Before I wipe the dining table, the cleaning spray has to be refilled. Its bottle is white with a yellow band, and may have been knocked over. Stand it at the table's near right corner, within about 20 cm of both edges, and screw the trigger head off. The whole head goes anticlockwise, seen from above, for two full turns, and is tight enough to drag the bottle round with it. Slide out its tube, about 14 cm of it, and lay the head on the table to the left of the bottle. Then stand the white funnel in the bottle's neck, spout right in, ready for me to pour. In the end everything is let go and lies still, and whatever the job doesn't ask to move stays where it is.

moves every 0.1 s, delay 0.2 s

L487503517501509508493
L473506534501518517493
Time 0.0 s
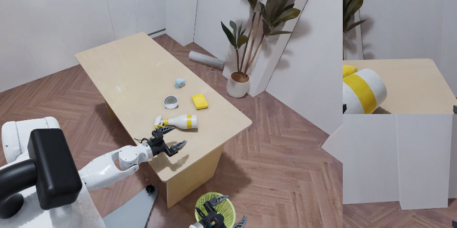C549 R564711310582511557556506418085e448688229 L512706388581513557557502418085e391686312

L462503549504519520490
L465502545504519519493
L466504545503519519500
L465505547503519520500
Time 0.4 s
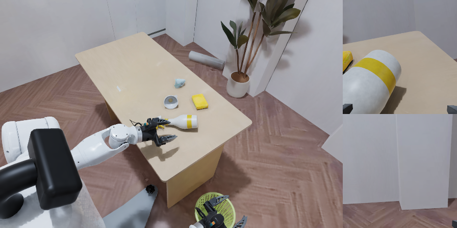C549 R564711310582511557556506418085e448688229 L502709400588532535533512406075e382682329

L465505548503519520500
L465505547502519520500
L480502530502510511500
L494500512501502503500
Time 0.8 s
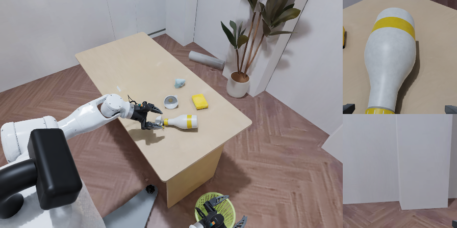C549 R564711310582511557556506418085e448688229 L487712416582556510499519402073e376671355

L500503498
hold
hold
hold
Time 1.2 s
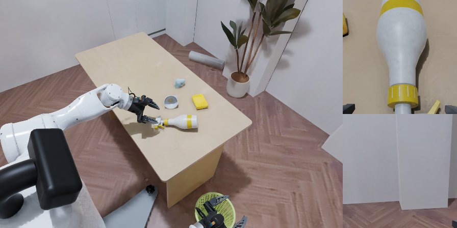C549 R564711310582511557556506418085e448688229 L484712422579561506492520402073e377666363

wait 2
L514511501500500500485
L529522503499499500485
L533525502498499500483
L531521503499499500489
L524517503500499500494
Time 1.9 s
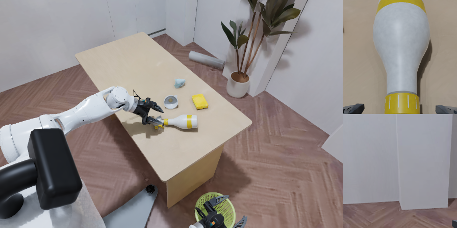C549 R564711310582511557556506418085e448688229 L491718422579562506493519402057e383668364

L519513501
L517512502
L517512502
L510507501500500500460
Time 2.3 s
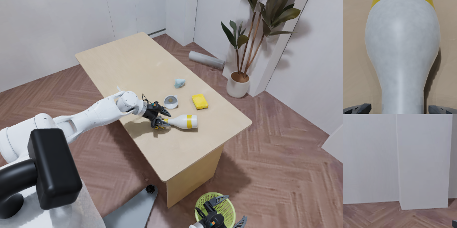C549 R564711310582511557556506418085e448688229 L500725423578562506493519402049e392671366

L503502501500500500460
L500500501500500500465
L500500500500500500467
L500500500500500500467
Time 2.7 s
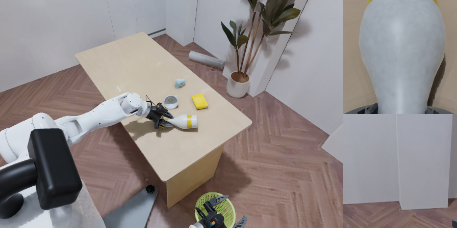C549 R564711310582511557556506418085e448688229 L503727424579562506493519402033e396672366

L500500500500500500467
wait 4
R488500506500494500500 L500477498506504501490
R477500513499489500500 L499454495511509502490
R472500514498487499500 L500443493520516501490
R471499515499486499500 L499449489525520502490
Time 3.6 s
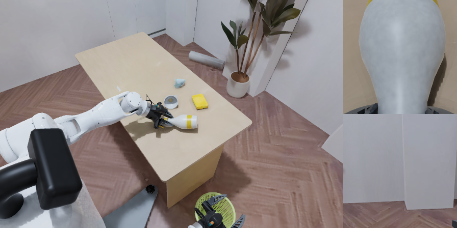C549 R561711312578511561561506421085e448687227 L503722422578563506489523403034e394670367

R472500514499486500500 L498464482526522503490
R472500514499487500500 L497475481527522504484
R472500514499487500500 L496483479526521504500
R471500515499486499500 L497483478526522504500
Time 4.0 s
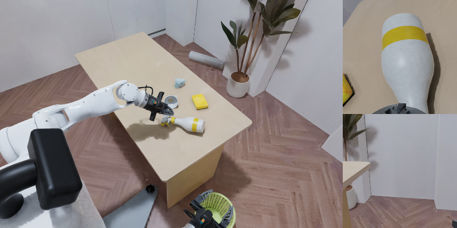C549 R550711318565512575575504434085e448686221 L503703418577563506463554424000e386661373

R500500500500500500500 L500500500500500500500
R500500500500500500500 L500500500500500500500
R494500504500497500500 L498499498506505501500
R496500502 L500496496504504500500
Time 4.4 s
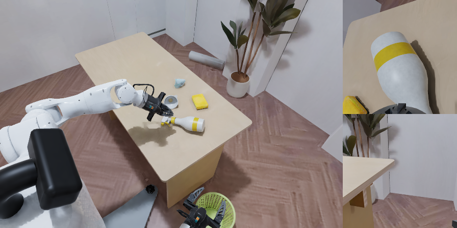C549 R543711321557512581582504442085e449685217 L502699414576564507450566444000e382656375

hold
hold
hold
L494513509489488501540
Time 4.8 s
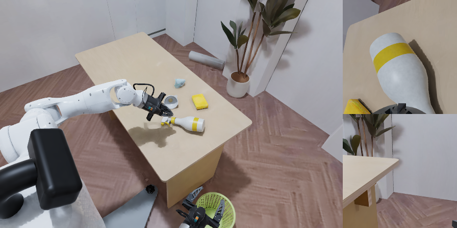C549 R542711322555512582583504444085e449685217 L502699413577564507448568449000e381655375

L488526519478477501540
L486533523474473501540
L486532524474473501540
L493517514485485500529
L498504506496496499514
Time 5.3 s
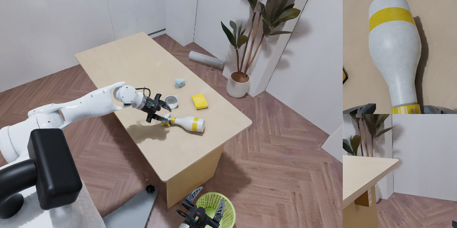C549 R542711322555512583583504444085e449685217 L497709420573568510468547418050e383661372

L501498501
hold
hold
hold
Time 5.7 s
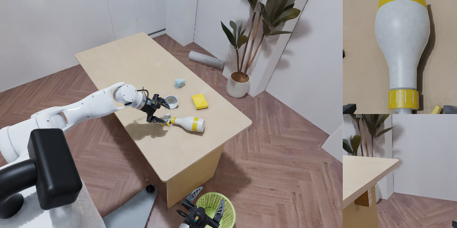C549 R542711322555512583583504444085e449685217 L496712423572568511475540412071e386663371

L514512503491501506487
L527524507482502513487
L533521510483501512483
L531519509487500509489
L523518505493500505494
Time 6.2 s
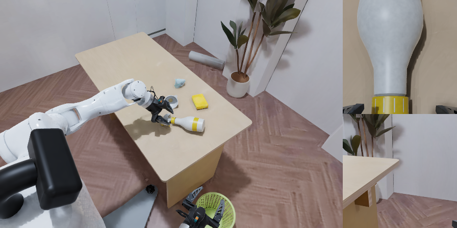C549 R542711322555512583583504444085e449685217 L502719423564577497470521407057e399663376

L517514502497500502500
L512515500
L512516498
L507510498500500500460
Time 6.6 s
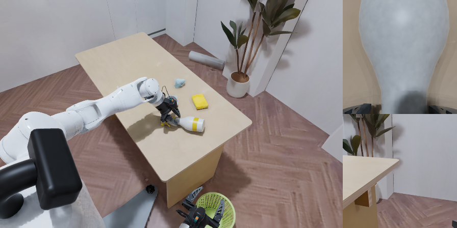C549 R542711322555512583583504444085e449685217 L511726425559580489469510406050e416662378

L502503499500500500460
L500500501501500500464
L500500501501500500467
L500500501500501500467
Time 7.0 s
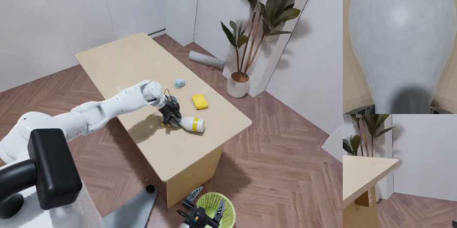C549 R542711322555512583583504444085e449685217 L513730424559580489469510406033e420663377

L500500501500500500467
hold
hold
hold
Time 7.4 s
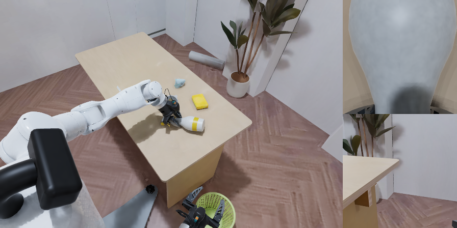C549 R542711322555512583583504444085e449685217 L513730424559580489468510406033e420662378

hold
R492500504500496500500 L499490497504504500490
R485500508499492500500 L498479494509507500490
R482500509499491499500 L497477490516512499490
R482500509499492499500 L496481486521517499490
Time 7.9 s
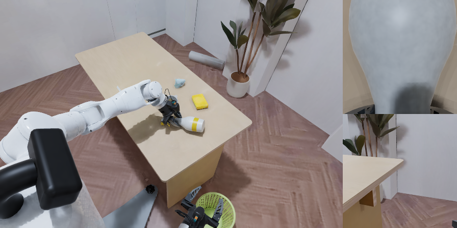C549 R540711323552512585585504447085e449685216 L513727423558581490465514407033e417662378

R481500510499492500500 L495485482522519499490
R481500510499491500500 L495484482522518499490
R482500509499491500500 L495484482522518499490
R483500509499491500500 L495484481522519499490
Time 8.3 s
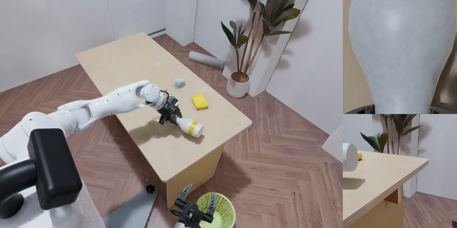C549 R532711327541513590591502459085e451685214 L511720419558582501446539425033e406661379

R483499510499491499500 L495485482522518500490
R483499510499491499500 L495486482522518500490
R482499510499491500500 L496486481522518499490
R483499510499492500500 L495486481522518499490
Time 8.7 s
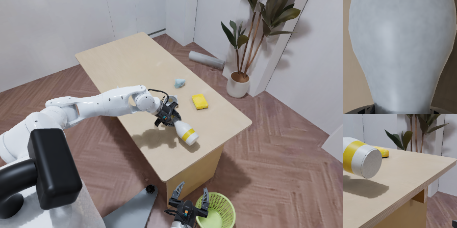C549 R524711331528514595596502471085e454685212 L509713412560579513431559458033e395656380

R483499510499492499500 L495487481522518500490
R482499510499491499500 L495488481521518500490
R482499510499491499500 L495488481521518499490
R483500510499491499500 L495487482522518499490
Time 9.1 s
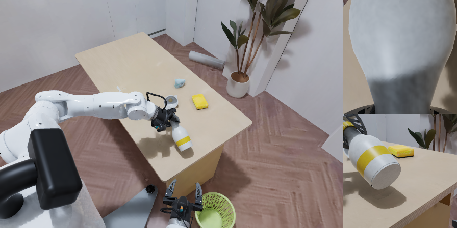C549 R516711335516515598599501483085e457685211 L507707406565573522426567498033e388649381

R483501510499491500500 L495487481522518500490
R483501509499491500500 L495486481521518500490
R483501509499491500500 L495487481521518500490
R483501509499492500500 L494489481522518500490
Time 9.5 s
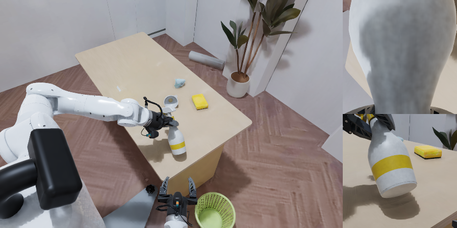C549 R509710339503516599600501497085e460685212 L506702399572564527431561539033e382642382

R483501510499492499500 L494491481521518500490
R482501510499491499500 L494492482521517500490
R491501506499495500500 L494494482521517499490
R499501502 L495496481521518499490
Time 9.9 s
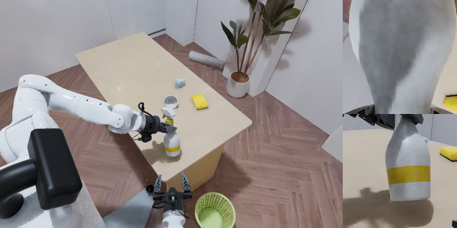C549 R501710342491517598600500509085e464686213 L504697393579555527446542573033e379634383

L494500482521517500490
L493501481521517500490
L492507478517514500490
L492511477513511500490
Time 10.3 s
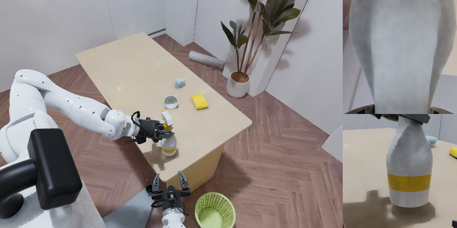C549 R499710343488517598599500512085e465686214 L502695385586546522468515594033e377629383

L495508484506505500490
L499503494
L501498498
L501498499
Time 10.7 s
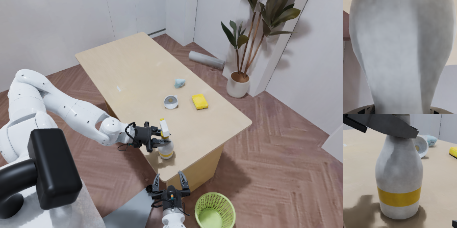C549 R499710343488517598599500512085e465686214 L499698379588543518480499598033e376629383

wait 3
L501502500
L500505500
L500506500
L499507500
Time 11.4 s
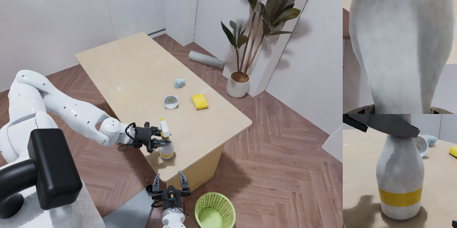C549 R499711343488517598599500512085e465686214 L500698378589543518480499598033e376630383

L500507500
L499510500
L500500500500500500490
L500500500
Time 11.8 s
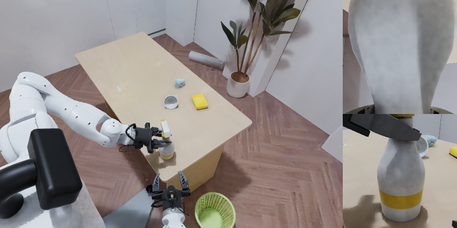C549 R499711343488517598599500512085e465686214 L501699379589541518480499598033e377632382

hold
hold
hold
L500501500500500500523
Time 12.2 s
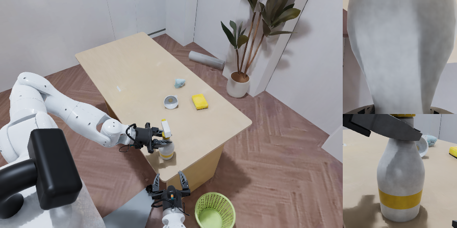C549 R499711343488517598599500512085e465686214 L501699379589541518480499598033e377632382

L500501500500500500523
L500501500500500500519
hold
hold
hold
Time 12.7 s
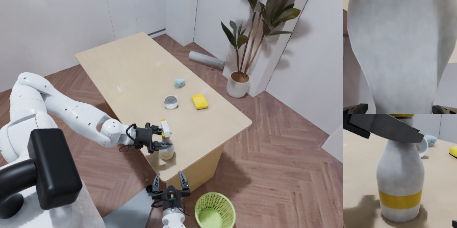C549 R499711343488517598599500512085e465687215 L501699379589541518480499598054e376630382

hold
R497503520 L478490496
R494506540 L455480491
R492505550 L454473493486498506500
R493506550 L464468497472496511500
R493505546 L482455507462494512500
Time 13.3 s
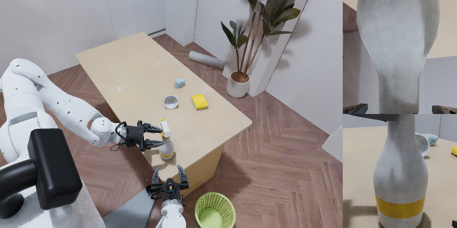C549 R498713353488518598599500512085e466689222 L490694377589542517479504598055e376615382

R493504542 L492450513453492514500e494432462
R495504532 L503446514449483517500e492454467
R496503525 L510440515449475520500e497467476
R498503521 L520450504461463525500e515471488
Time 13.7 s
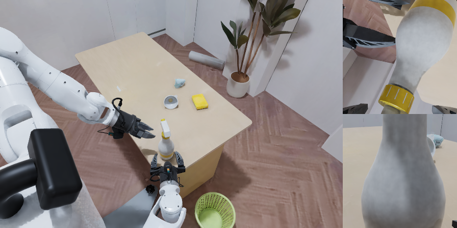C549 R495715371488518598599500512085e468690237 L481684378578563499466543583055e378586376

R498502521 L527461495472456532500e542468499
R499501512 L529474481476452540500e575461502
R499500504 L529482473477448547500e606456499
R500500500500500500460 L530487463476444552500e631461491
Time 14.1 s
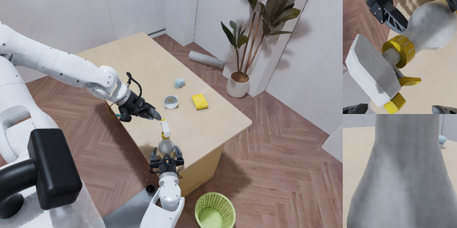C549 R494717379488518598599500512085e469690245 L486672387561579503428554543055e383576371

R500499500500500500460 L533490452474442554500e649476484
R500499500500500500460 L530495445477458541500e618489486
R500499500500500500460 L527498443482477525500e580500491
R500499500500500500460 L517502466491494510500e536504496
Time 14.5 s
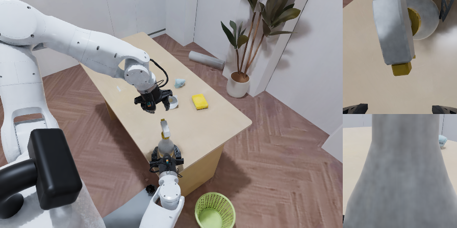C549 R494717380488518598599500512076e469690246 L491667389516598511403518484055e410566370

L504502493
hold
hold
hold
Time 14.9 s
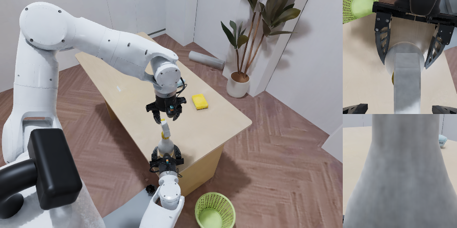C549 R494717380488518598599501512076e469690246 L496667378501600500404500471055e427566368

L497518500
L495536501
L493539500
L495531499
L498516500500500500460
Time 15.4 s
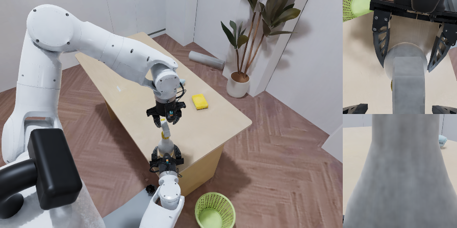C549 R494717380488518598599500512076e469690246 L496676378501600500404501471055e429568370

L497506500500500501460
L499501501500500500460
L500500501500500500475
L500500501501499500475
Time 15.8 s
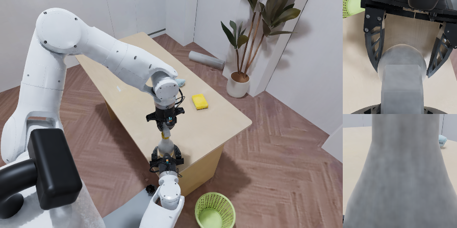C549 R494717380488518598599500512076e469690246 L495681378500600500404500472026e432571371

L500500501501499500475
L500500500500481500490
L500500500500463500490
L500500500500457500490
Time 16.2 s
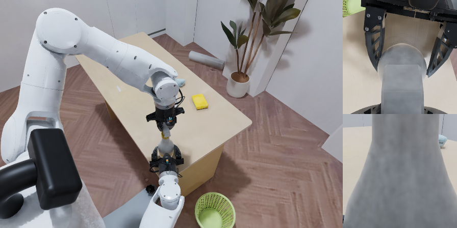C549 R494717380488518598599501512076e469690246 L495682378500600500406500465026e431571372

L500500500500457500490e493511512
L500500500500457500490e492511513
L500500500499457500490
L500500500500458500490
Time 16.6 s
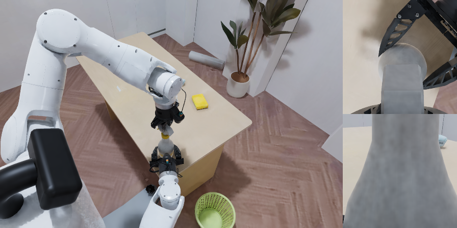C549 R494717380488518598599500512076e469690246 L495681378500600500445500416026e430573374

L500500500500458500490e510485484
L500500500500455500490e522472466
L499499502501450500490e527469457
L499499502501456500490e524476462
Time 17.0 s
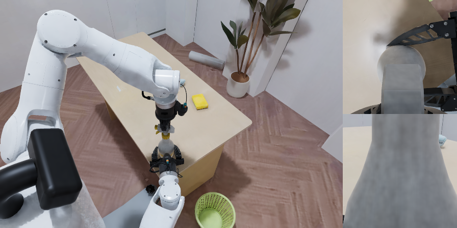C549 R495717380488518598599500512076e469690245 L496681378501600499500499400026e430573373

L499499502501462501490e520483468
L499500502501481501526
L499500502500497500526
L499500501500500500521
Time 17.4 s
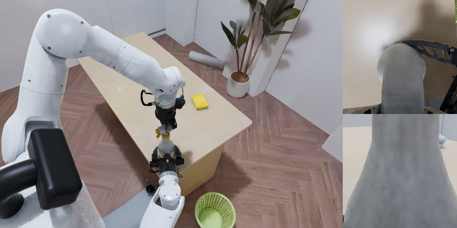C549 R494717380488518598599500512076e469690245 L496681378500600500550500413027e438565362

L499500499500499500505
hold
hold
hold
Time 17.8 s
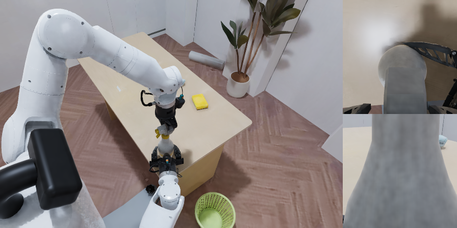C549 R494717380488518598599500512076e469690246 L495681378500600500551500414050e438565361

L500483500500512500500
L500466500500524500500
L504469499499540498500
L505483498499554498500e471521536
L503493496498563499500
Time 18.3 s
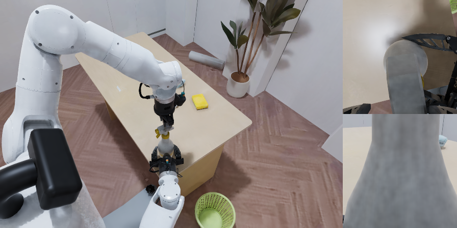C549 R494717380488518598599500512076e469690246 L494674379499600501528502404050e433565364

L500496498500574501500e493507510
L496497500501584502500e498501501
L489498500502593505500
L481498501504600508500
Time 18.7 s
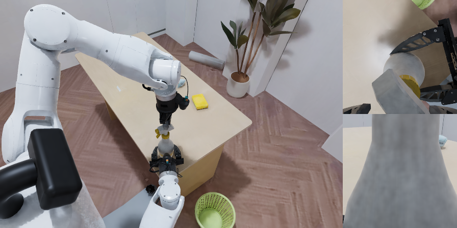C549 R494717380488518598599500512076e469690246 L499671378506600500474502404050e427569371

L475500504507600510500
L475500506507593509500e492508511
L482500505505585506500e488514518
L492500502502575503500e489515518
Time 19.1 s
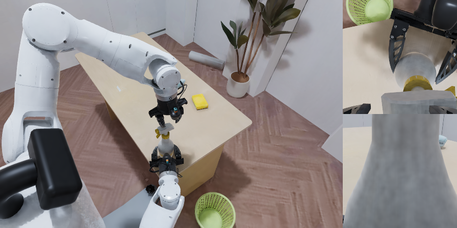C549 R494717380488518598599500512076e469690246 L499671377505600499404505473050e427568370

L497501499501568502500
L500501497499560500500
L500501497498558500500
L500501497499557500500
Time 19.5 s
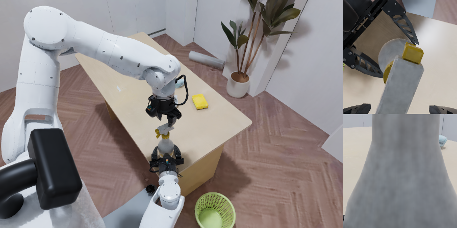C549 R494717380488518598599500512076e469690246 L495671379500600502431499572050e423572375

L501501495498557500500
L493498501502569503500e510476478
L485498501502584506500e509479480
L478499499503597509500e509481481
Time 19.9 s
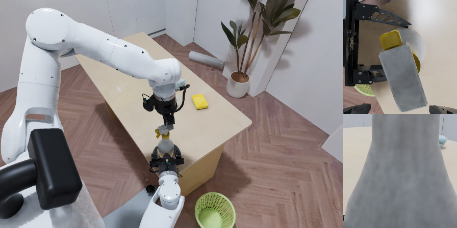C549 R494717380488518598599501512076e469690246 L500671378507600501484500599050e423574377

L469500499506609513500e509483481
L460501501509619516500e508486484
L454503503512626517500e506490489
L451504506515629517500e504495494
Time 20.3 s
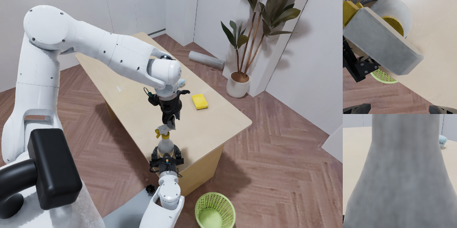C549 R494717380488518598599501512076e469690246 L507670377518598499538494592050e425570373

L453504509516626515500
L461503511515618512500
L469502511512610509500
L478515508508587508500e498517517
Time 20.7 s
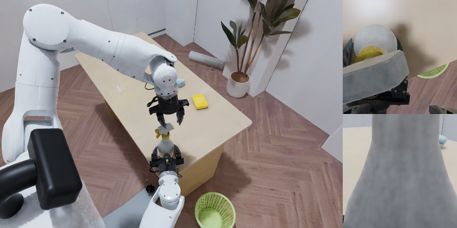C549 R494717380488518598599501512076e469690246 L502670376510599495599490511050e426569372

L484529504505564506500e501525522
L491531499501531504500e504521517
L496524495498505502500
L501510498499500500460
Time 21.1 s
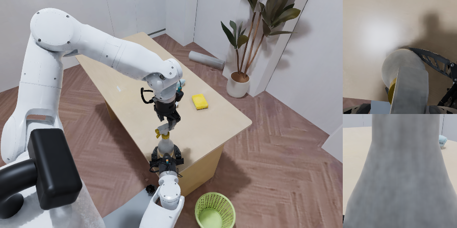C549 R494717380488518598599501512076e469690246 L496677379501600502565501424050e426574376

L500503499499500500460
L501500500500500499463
L501500500500500499473
L501500499500500500473
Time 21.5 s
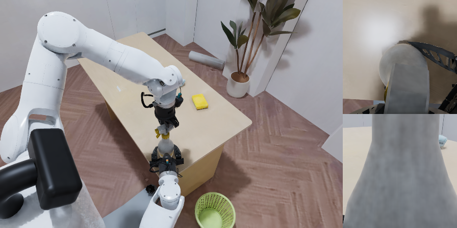C549 R494717380488518598599500512076e469690246 L495681378500600500563500422028e428577378

L501500499499500500473
hold
hold
hold
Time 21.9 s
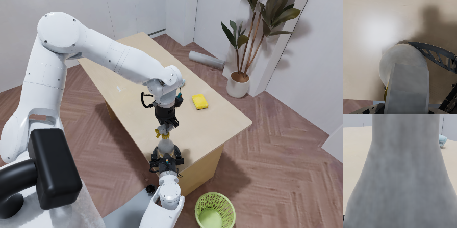C549 R494717380488518598599500512076e469690246 L495681378500600500563500422027e428577378

hold
L500500500500478500490
L500500500500457500490
L499499502501451500490
L499499502501451500490
L499499502501452501490
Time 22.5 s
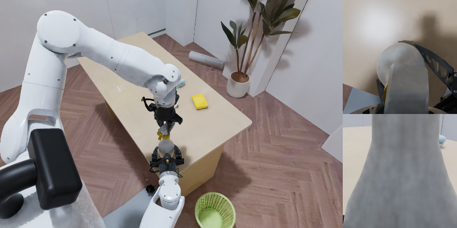C549 R495717380488518598599501512076e469690245 L496681378501600499589499454027e429575376

L499499502500452501490
L499499502500452500490
L500500502501451500490
L500500502501451500490e498501502
